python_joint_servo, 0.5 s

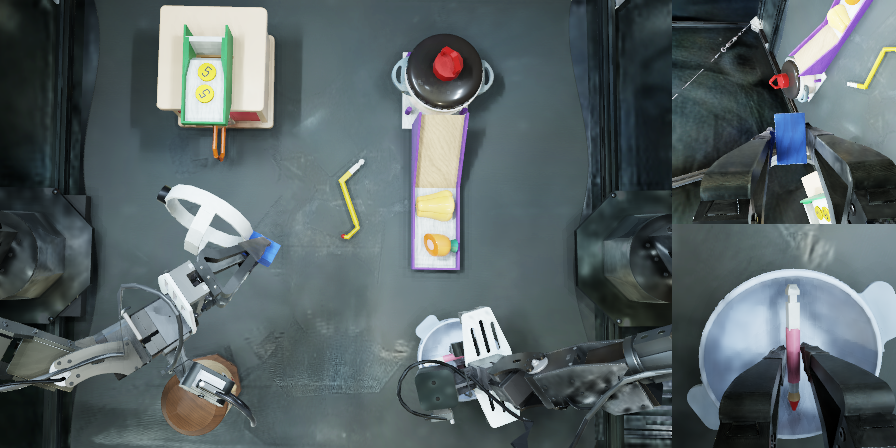R joints 30 -2 45 -10 32 24, -147 -185 39, -5 25 -97, 97 24 2, 9. L joints -26 -16 42 79 52 -19, 6 85 246, 49 -78 -38, -26 28 -92, 22. Camera -3 1 854, 6 -1 -100, 0 -100 1
right.servo_j([0.515, -0.028, 0.781, -0.172, 0.565, 0.421])
right.gripper.move(0.009)
left.servo_j([-0.451, -0.282, 0.731, 1.381, 0.914, -0.339])
left.gripper.move(0.022)

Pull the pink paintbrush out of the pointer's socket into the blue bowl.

right.servo_j([0.518, -0.023, 0.782, -0.174, 0.563, 0.425])
right.gripper.move(0.034)
left.gripper.move(0.000)
